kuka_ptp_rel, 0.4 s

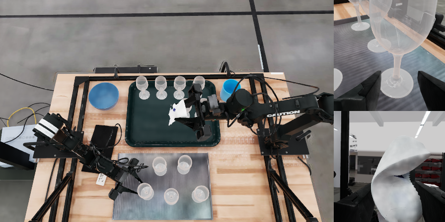R joints -1 78 52 42 -10 1, -14 -20 412, -13 96 26, 99 13 4, 40. L joints -30 107 17 69 0 0, -192 133 61, -47 -80 -38, -86 50 0, 39. Camera -302 4 1047, 42 1 -91, -1 -100 -1

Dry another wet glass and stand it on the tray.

R: GRIP(35.1)
L: PTP_REL {A1 0.17, A2 7.95, A3 4.02, A4 6.00, A5 0.11, A6 -0.06}
L: GRIP(38.6)
